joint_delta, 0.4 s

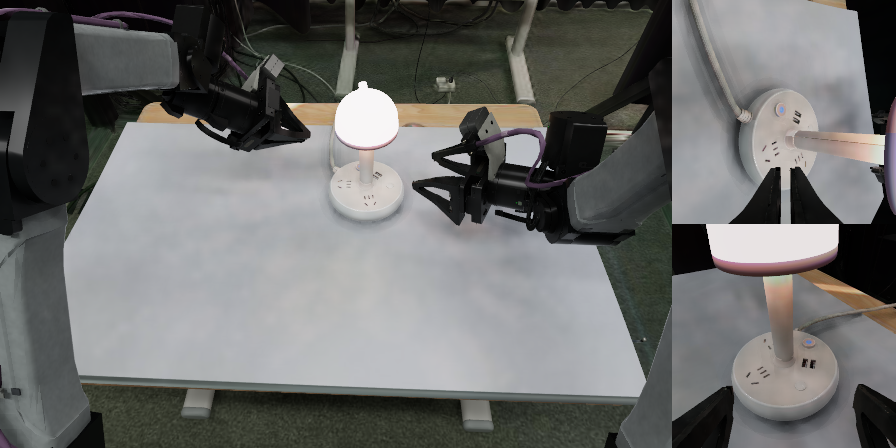R joints -1 117 49 43 -62 -22, 426 -108 97, 44 87 -21, 89 -45 -1, 63. L joints -5 123 92 -30 47 -13, 484 83 115, 26 -76 -60, -21 -65 73, 4. Camera -65 -13 565, 64 6 -77, 5 -100 -3

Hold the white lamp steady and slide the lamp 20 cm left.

R516597557654435576495 L488589611426561503496
